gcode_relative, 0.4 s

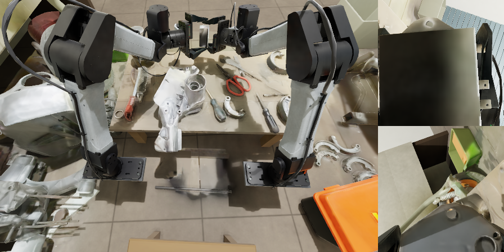R 536 -31 140, 57 79 -23, -37 -1 -93, 76. L 483 -23 168, 43 -89 -14, 36 2 93, 97. Camera -89 2 551, 43 4 -90, 4 -100 -2

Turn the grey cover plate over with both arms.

T1 G91 G1 X0.0 Y0.0 Z0.0 A0.0 B0.0 C0.0 S35.0
T2 G91 G1 X0.8 Y-0.4 Z-0.5 A0.0 B0.0 C0.0 S98.2
